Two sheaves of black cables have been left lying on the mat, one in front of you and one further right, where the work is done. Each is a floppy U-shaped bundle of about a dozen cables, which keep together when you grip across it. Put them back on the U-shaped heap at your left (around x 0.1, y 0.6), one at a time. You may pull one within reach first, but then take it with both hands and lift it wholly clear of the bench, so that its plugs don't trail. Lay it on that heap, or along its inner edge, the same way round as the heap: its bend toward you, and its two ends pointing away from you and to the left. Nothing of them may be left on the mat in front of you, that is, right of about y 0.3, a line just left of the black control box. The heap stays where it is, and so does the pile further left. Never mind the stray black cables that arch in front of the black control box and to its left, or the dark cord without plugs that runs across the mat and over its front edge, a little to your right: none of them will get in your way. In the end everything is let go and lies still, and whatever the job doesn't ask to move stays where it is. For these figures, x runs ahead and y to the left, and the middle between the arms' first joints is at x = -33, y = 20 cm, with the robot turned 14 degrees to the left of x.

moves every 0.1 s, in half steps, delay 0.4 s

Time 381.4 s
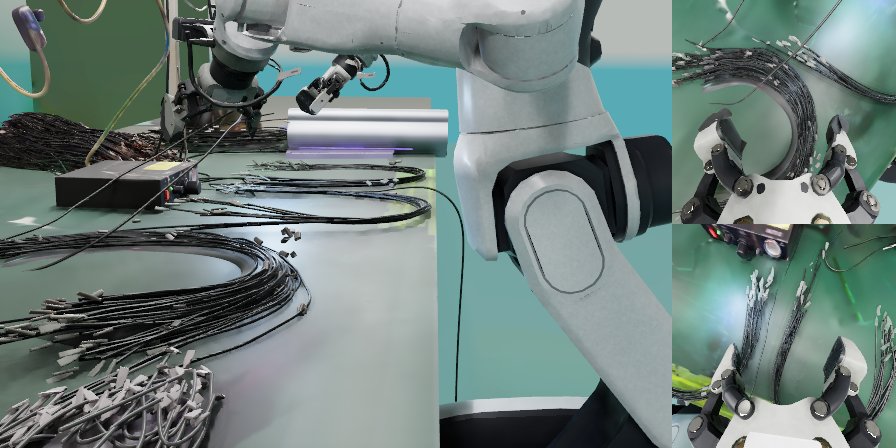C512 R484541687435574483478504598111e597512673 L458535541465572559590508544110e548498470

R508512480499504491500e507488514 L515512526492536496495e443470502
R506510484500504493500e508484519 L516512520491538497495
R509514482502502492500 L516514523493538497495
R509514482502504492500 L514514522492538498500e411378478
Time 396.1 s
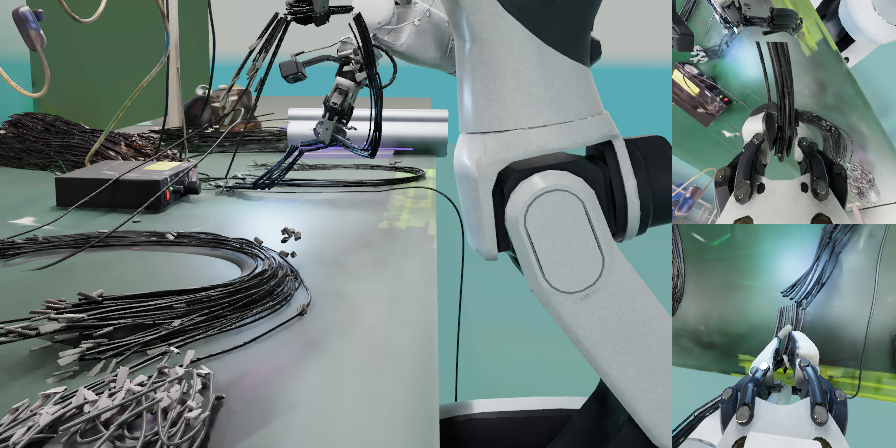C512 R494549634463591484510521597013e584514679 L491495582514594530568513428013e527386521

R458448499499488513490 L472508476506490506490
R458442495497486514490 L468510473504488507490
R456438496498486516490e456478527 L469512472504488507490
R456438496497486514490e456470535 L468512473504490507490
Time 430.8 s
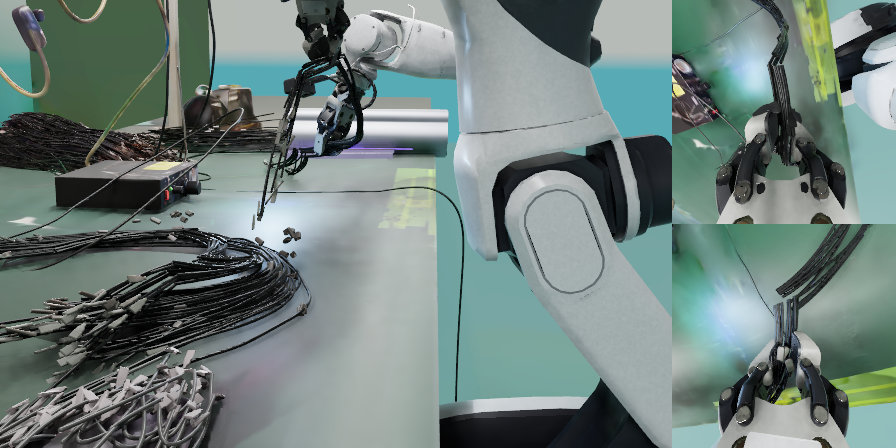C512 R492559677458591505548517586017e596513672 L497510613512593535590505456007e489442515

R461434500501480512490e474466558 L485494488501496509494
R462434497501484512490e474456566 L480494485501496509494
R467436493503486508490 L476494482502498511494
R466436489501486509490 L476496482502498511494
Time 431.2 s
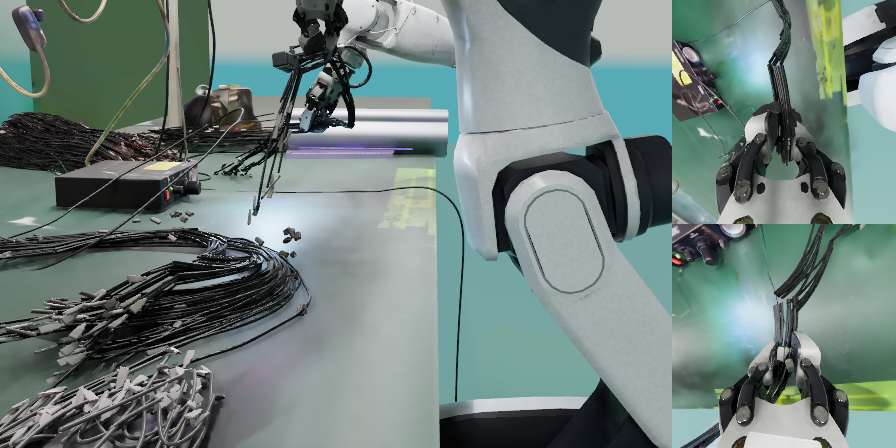C512 R485548677452588499533519593017e592510681 L495509611505593535591510460007e490441513

R466432485501488512490e467466544 L477496480504498509494
R465430480499490510490e467454551 L474496476504500509494
R469434482501490509490 L474498476504500509494
R469434482501488509490 L476498478504500509494e507512467
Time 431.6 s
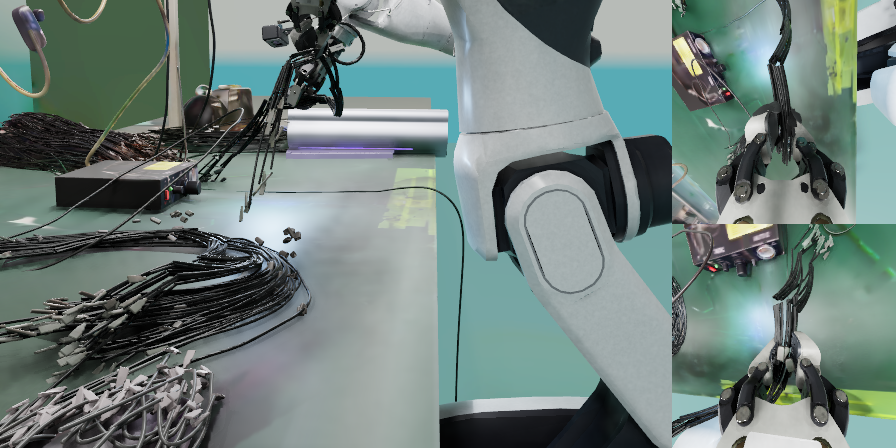C512 R477534675447584492518521596017e586503692 L491507608497593536591517463007e491439509

R468432478499488510490e462454540 L474498476504500509494e508514466
R468432481499490510490e464444543 L477498477506500508494
R469436480501488509490 L475496473506500508494
R468436473501486509490 L473496467503500508494
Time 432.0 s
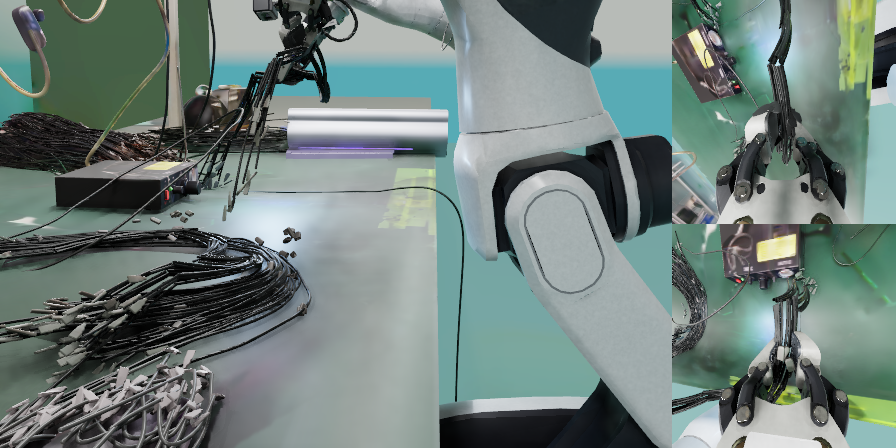C512 R471522671443581486510523597017e579497699 L486506604490591539590525464007e492439503

R474450479501490509490 L479500473502500506494
R480460470499486510490e480460521 L478500464502502506494
R483466456498480508490e480458521 L475498452502504506494
R488476450501476509490 L469500439499504503494
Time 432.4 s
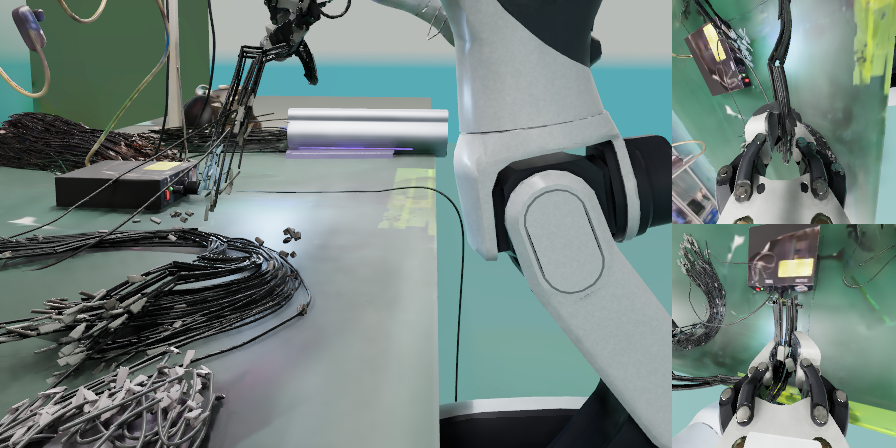C512 R466510666440578480500525597017e572489706 L480504599484589543588532466007e494440496

R491482443499476510490 L469500436498506501494
R493486440499476510490 L468498435499504503494e533518444
R493486440499474510490 L468496435499502503494e535520448
R493486440499474510490 L472498437501504502494
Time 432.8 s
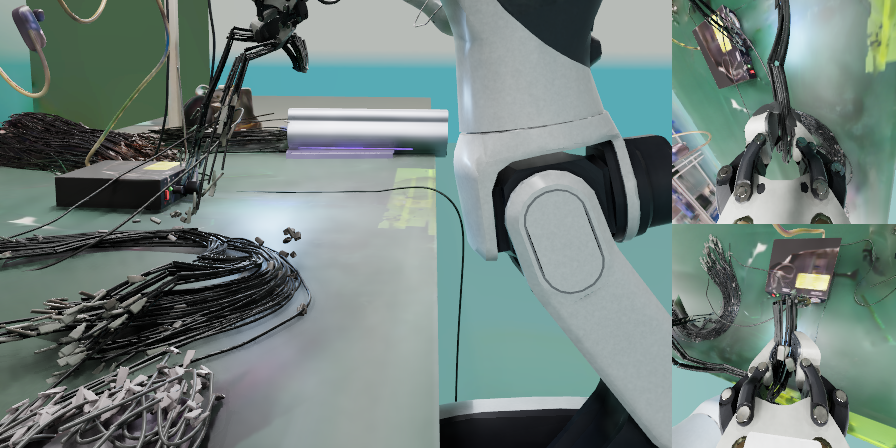C512 R462502658439574472486525596017e567483709 L475503590481588544586536464007e498441487

R492486441498476508490 L470498438501504502494
R490486439498478508490 L467500436499502503494
R488486438498478508490 L466500439
R481486436497482509490 L466502439498500504494
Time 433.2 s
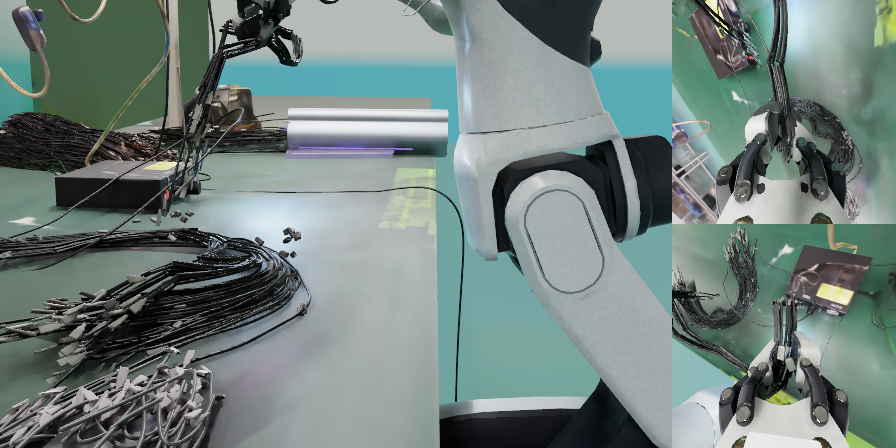C512 R462500645441570460468524591017e563482709 L469502577481588545584538461007e505443477

R478484435496486508490 L464504440494500506494
R479484432496486508490 L464506442494498506494
R474484433496488508490 L465506444494496506494
R474486433496488505490 L465506444494496506494
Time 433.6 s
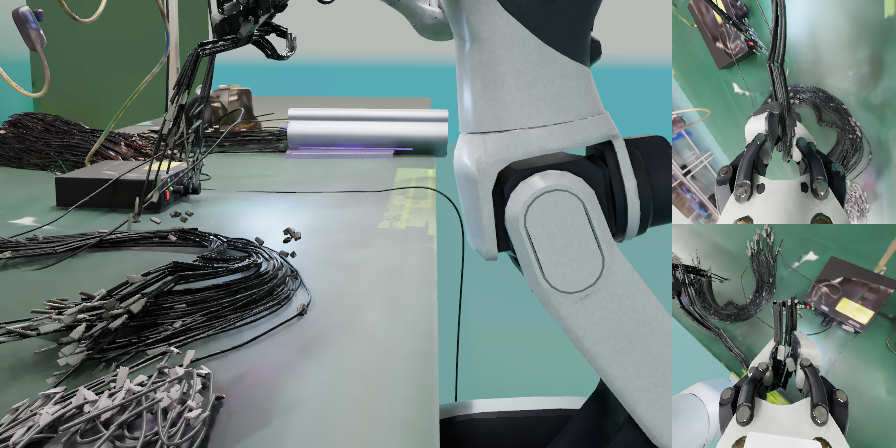C512 R460499633445567451452523585016e555486707 L463502565481587545582540458007e511444469

R476486432496488505490 L465506444494498506494
R476486432496488508490 L465508444496498505494e518490488
R476486432496488508490 L465508441496496505494e518488488
R473490434496492505490 L468506437493496504494
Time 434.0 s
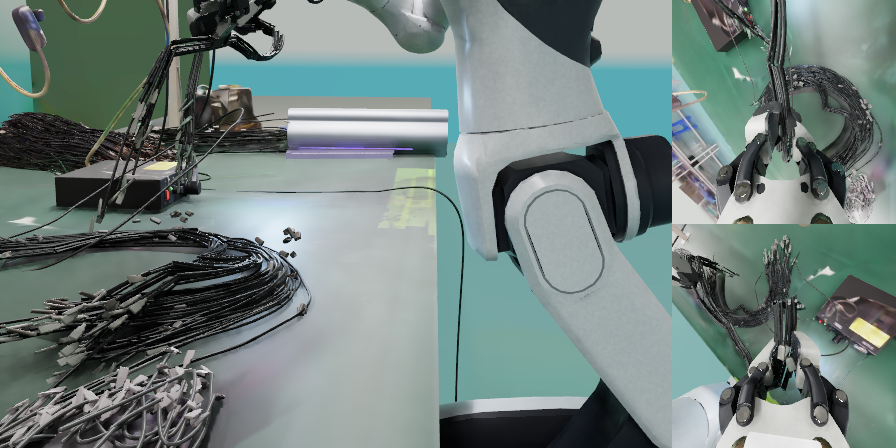C512 R456497620447563444444523579016e544491700 L456502554476588541580542458007e516445465

R469494436499496506490 L473508438495496503494
R465502437 L479512440
R465506437499502506490 L485514438498494501495
R464508440501504504490 L487514437499492498495e526492485
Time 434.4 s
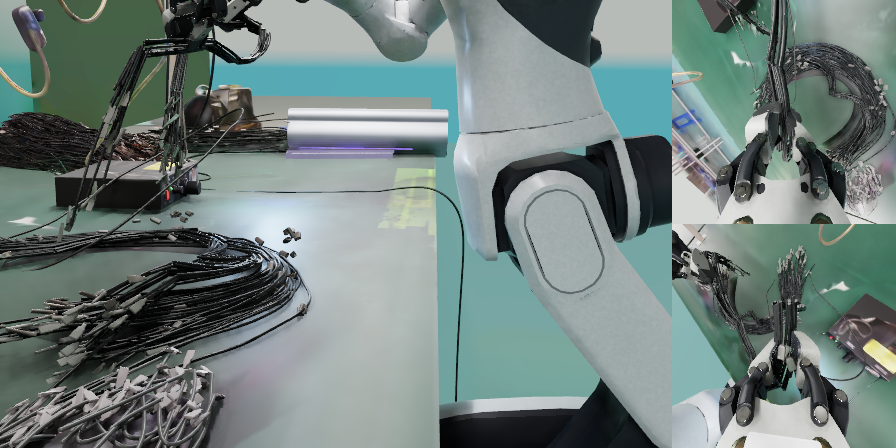C512 R451496606449560438437523574016e534495692 L449503543472588539579544457007e520444462

R464510440502504503490 L489514437e525490488
R462508439501504504490 L487512434498494501495
R463508438501504504490 L488514436498494501495
R463510441501506502490 L489516437499494498495
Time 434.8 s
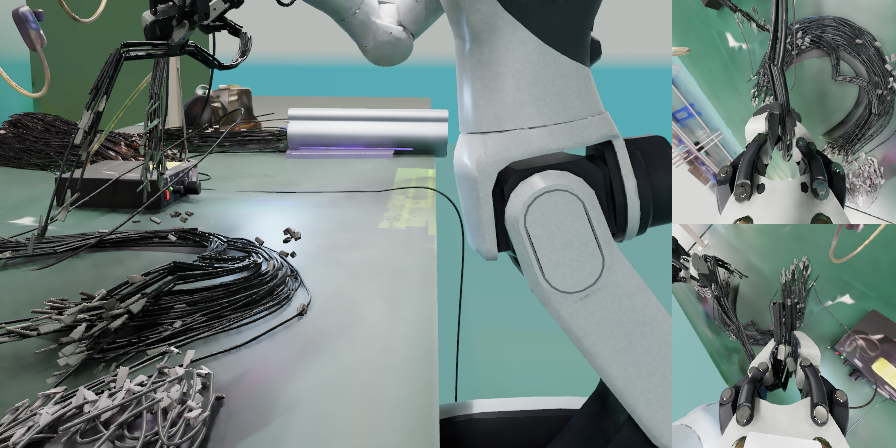C512 R444497594447559438437521574016e526497683 L445505531469588537579545459007e525445459

R463510441501506502490 L491518436499494498495
R463508441501504504490 L490516435499494498495
R463508441501504504490 L491516436499494498495
R463510441502504503490 L490516435499494498495
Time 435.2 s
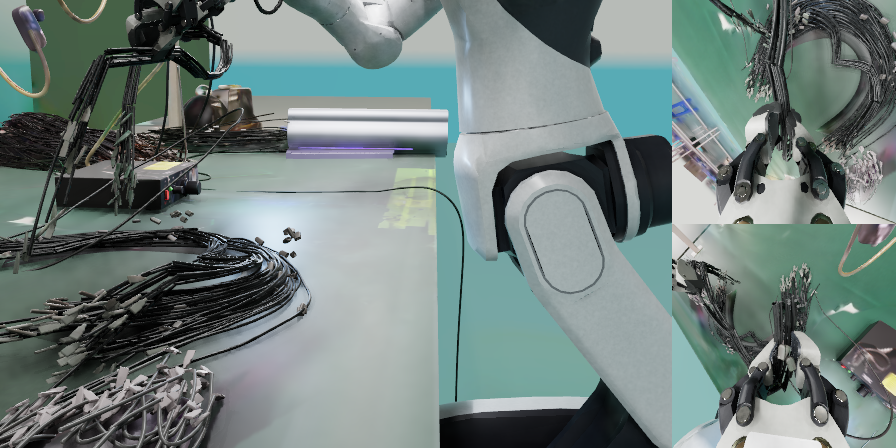C512 R438500583445558441438519576016e519498675 L443506520467588536580546461006e529444457

R463510441502504503490 L488514436500494500495e512490497
R463510441501506504490 L488514436500494500495e509490496
R463510441501506504490 L489512433497494499495
R464510440502506503490 L487512434499492498495
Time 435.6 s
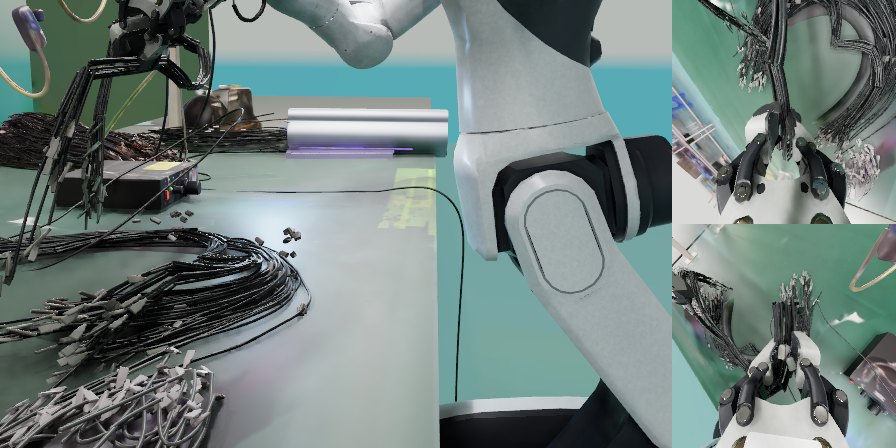C512 R429504570441558444441517579016e513498663 L441509507467588534582545464006e533445455

R463508441502506503490 L488514436499494498495
R463508441502504503490 L488514436500494500495
R461510442502504503490 L490516435500494500495
R472514451502506503490e497490437 L497522442
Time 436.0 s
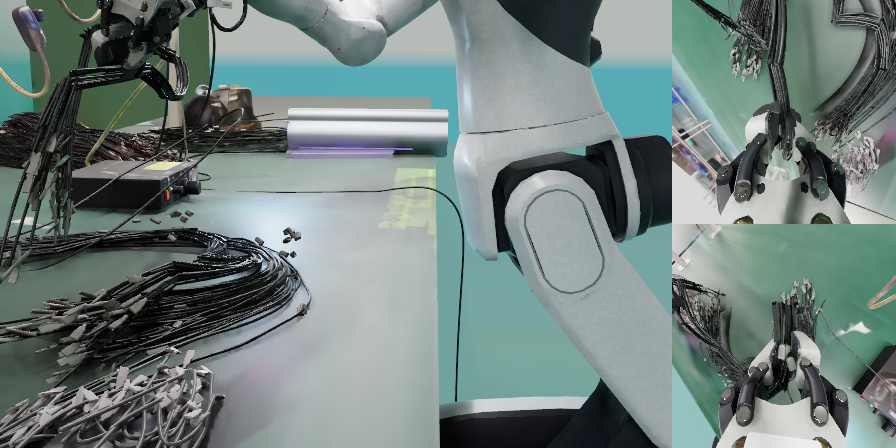C512 R422507558438557446444515581016e508496651 L439511495466588533583545467006e535444455

R483518461504506502490e503494447 L504526449498496497495
R502528477502506499490 L517534464497500492495
R514536493503508498490 L527540475496504491495
R531546506505508497490 L537546487496506491495
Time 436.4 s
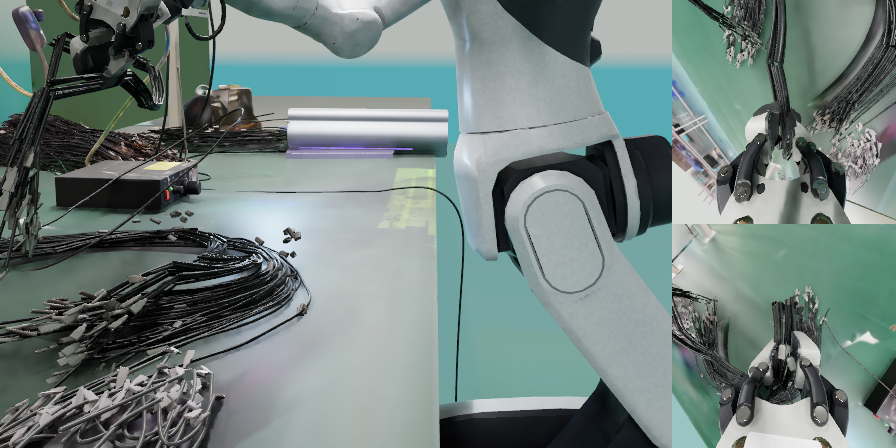C512 R415510547435557450447513584016e506493639 L436513483464588533584545469006e535444454

R544548512505506497490 L543550493496508491495
R546550518504506495490 L548552497497510488495e504494499
R545552520504508495490 L548552497497508488495e502494499
R545552520504508495490 L544548497495508489495
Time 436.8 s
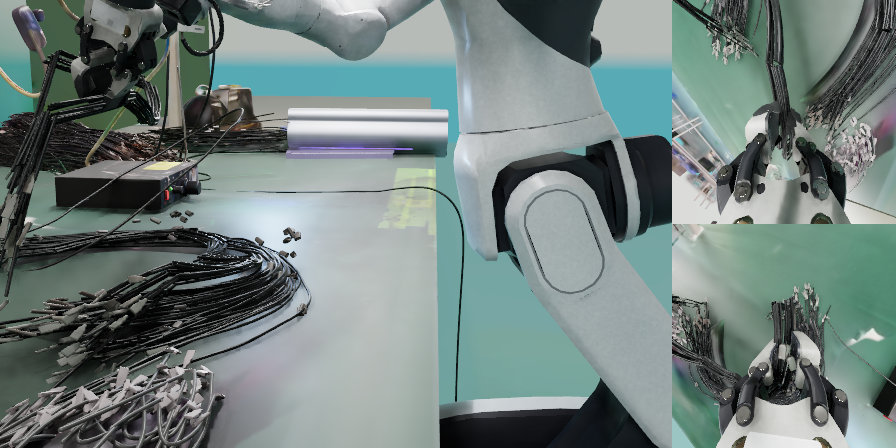C512 R415515544433558454451511586016e507494633 L439518477468589532585542468006e536445454

R545554520506506494490 L545548499498510489495
R545552520506506494490 L547550498498510489495
R545552520506508494491 L550552495497508488495
R544552519505508497494e535534505 L549552498497508488495
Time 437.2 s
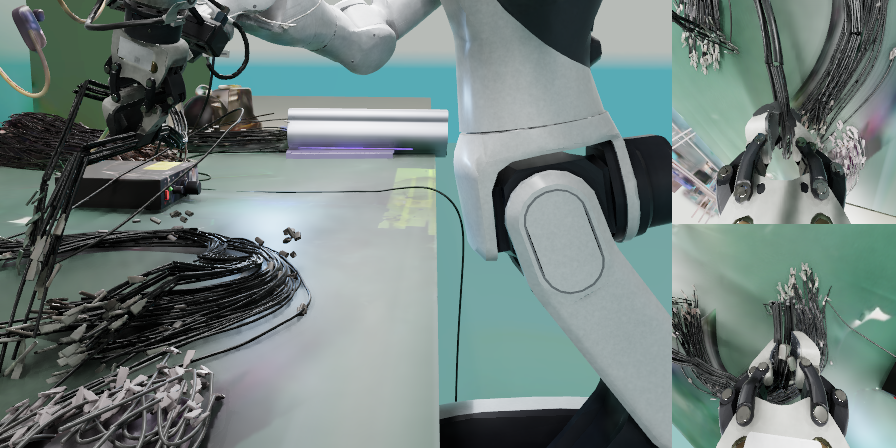C512 R423525546433562459456510589015e511500636 L447527476476592531586535463006e537445454

R543552517505508497495e540536502 L547554498495508489495
R539560515503510493500 L539556498495508489495
R531560513503510493500 L533556499495508489495
R520566508506510494497 L523558499493506490495
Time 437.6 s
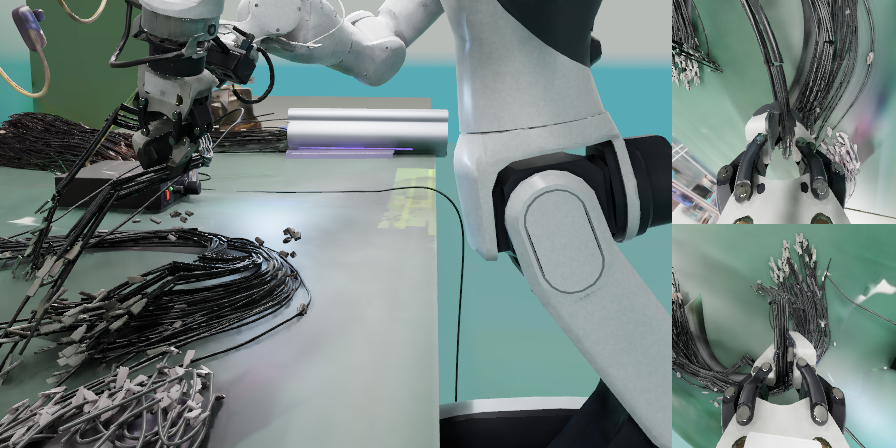C512 R433537551433566466462508592005e517506639 L456537476485594531585528456006e537446454

R513570506506510494498e539524469 L516562499493506493495
R508564502504510495498e542524462 L511558502496504493495
R510558501501510494498 L510552501496504493495
R506546501501508497498 L507542500494504494495
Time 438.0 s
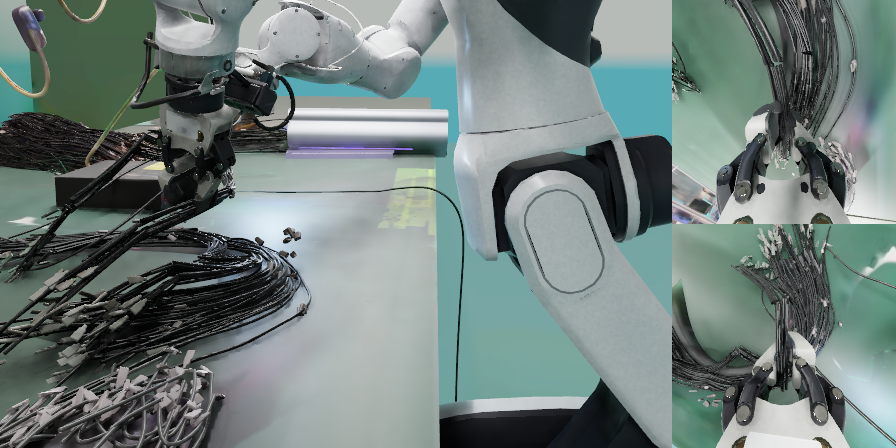C512 R441548553434570472468507594004e524512638 L462547477493595530584522451006e535447455

R501524502 L506526498
R500520500501504497498 L506522498
R500518500501506497498e518506476 L508524497
R503520501e522508476 L509524499497502495495
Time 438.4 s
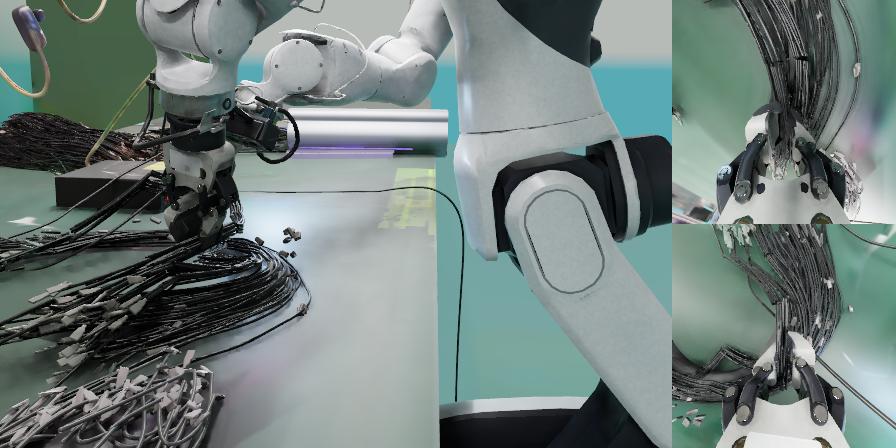C512 R442560554434572478474506596003e529515633 L463556478496596527583518448006e529449457

R503520498 L508520497497502495495
R500516500502502499498 L508518497
R498508501 L509516496
R500506500500504500539 L508514497498500497533
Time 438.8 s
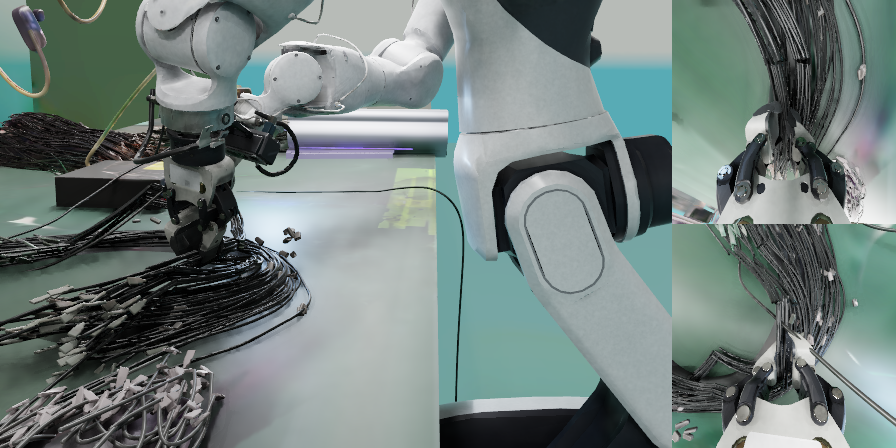C512 R443565554435573481477505597003e532516630 L463561478497597526583517446006e526451458

R498508501500504500539 L508516497498500497533
R500512500500502500528 L506516498498502497524
R500510500500502500509e513502487 L509514496498502497507
R502506499e511502488 L513512494
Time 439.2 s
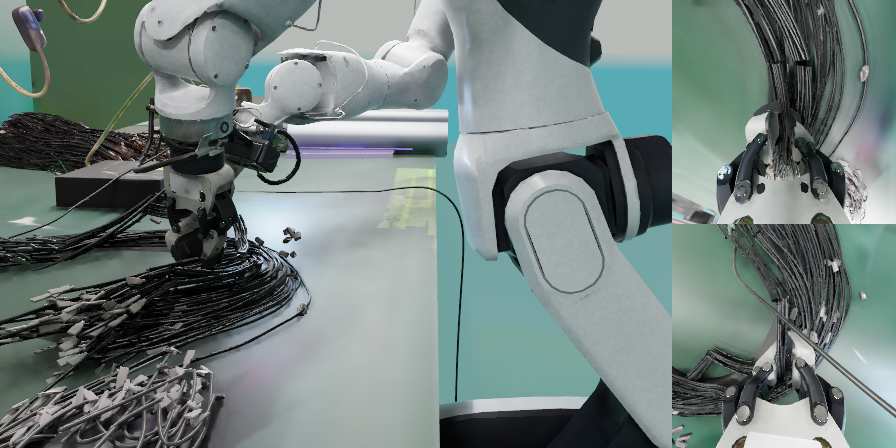C512 R443568554435574482479505598008e534517628 L463563479499597525583515446009e525451459

L513510494
L513510494
L513510494
L513510494
